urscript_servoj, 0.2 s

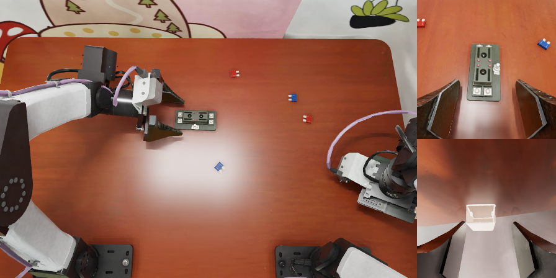R joints -30 82 34 -38 21 -95, 132 -434 25, -14 -34 -93, 90 -43 3, 60. L joints -6 113 54 -15 74 69, 314 62 39, -2 -96 -26, -100 1 7, 74. Camera 103 -9 675, 24 0 -97, 1 -100 0
servoj([-0.5186, 1.4320, 0.5865, -0.6699, 0.3729, -1.6560]) # right
rq_move(80) # right
servoj([-0.1030, 1.9724, 0.9468, -0.2634, 1.2941, 1.2084]) # left
rq_move(39) # left

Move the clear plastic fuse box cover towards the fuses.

servoj([-0.5199, 1.4361, 0.5602, -0.6660, 0.3711, -1.6664]) # right
rq_move(83) # right
servoj([-0.1024, 1.9606, 0.9492, -0.2405, 1.3423, 1.2226]) # left
rq_move(37) # left
